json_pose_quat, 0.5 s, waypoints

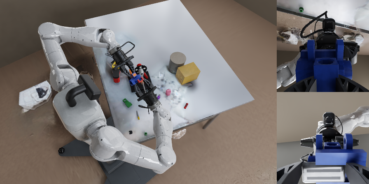R 359 35 284, -6 87 49, -99 -9 4, 52. L 341 87 316, 8 -86 -50, 99 11 -4, 25. Camera -6 -449 1199, 30 41 -86, 81 -59 0
{"right": {"position": [0.359, 0.035, 0.284], "rotation": [0.573, -0.361, 0.354, 0.645], "gripper": 0.052}, "left": {"position": [0.341, 0.087, 0.316], "rotation": [0.360, 0.571, 0.652, -0.346], "gripper": 0.025}}

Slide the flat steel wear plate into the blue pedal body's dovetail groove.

{"right": {"position": [0.351, 0.035, 0.286], "rotation": [0.573, -0.362, 0.351, 0.646], "gripper": 0.011}, "left": {"position": [0.341, 0.086, 0.317], "rotation": [0.358, 0.571, 0.654, -0.345], "gripper": 0.000}}
